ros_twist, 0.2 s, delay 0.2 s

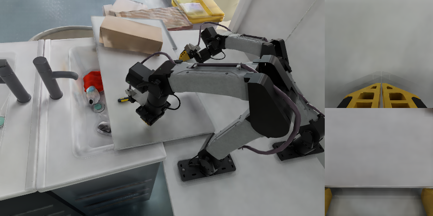R 499 126 11, -8 84 -54, 100 9 -1, 94. L 185 366 76, 12 8 -99, 60 -80 0, 0. Camera -171 467 663, 55 -22 -81, -22 -97 11

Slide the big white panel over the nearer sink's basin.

right_twist: {linear: {x: -0.011, y: 0.022, z: 0.003}, angular: {x: -0.01, y: 0.04, z: 0.01}}
right_gripper: {position: 0.094}
left_twist: {linear: {x: -0.016, y: -0.018, z: -0.065}, angular: {x: -0.09, y: 0.09, z: 0.00}}
left_gripper: {position: 0.000}
